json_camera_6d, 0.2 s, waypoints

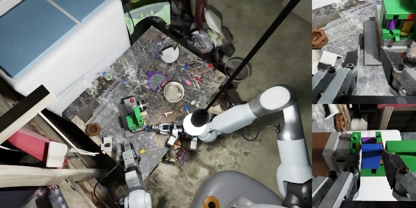R -41 121 975, -100 -7 4, -1 -35 -93, 27. L -142 187 941, -26 -61 74, 96 -25 13, 27. Camera 1099, 0 -33 -94
{"right": {"position": [-0.041, 0.121, 0.975], "rotation": [-0.079, 0.932, -0.353, -0.012, -0.355, -0.935], "gripper": 0.027}, "left": {"position": [-0.142, 0.187, 0.941], "rotation": [-0.107, -0.748, -0.655, 0.959, -0.251, 0.129], "gripper": 0.027}}

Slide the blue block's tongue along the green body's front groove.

{"right": {"position": [-0.045, 0.107, 0.980], "rotation": [-0.085, 0.933, -0.350, -0.013, -0.352, -0.936], "gripper": 0.000}, "left": {"position": [-0.142, 0.187, 0.941], "rotation": [-0.108, -0.748, -0.655, 0.959, -0.251, 0.129], "gripper": 0.028}}
